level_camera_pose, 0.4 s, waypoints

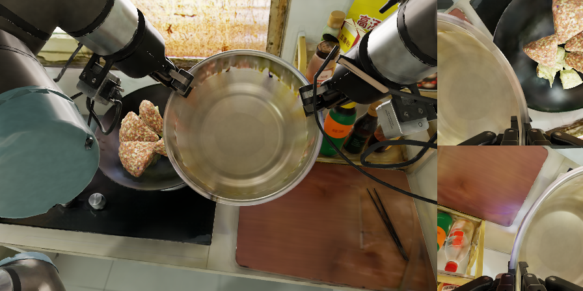R 143 348 319, -25 89 38, -95 -14 -29, 7. L -84 331 362, 30 89 34, -77 2 64, 8. Camera 762, -5 82 58, 100 6 0
R536587330475589538405486471007 L479583341530589534423502564008

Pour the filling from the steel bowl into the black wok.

R540592329473593523407481468000 L483589336529593522419511558000
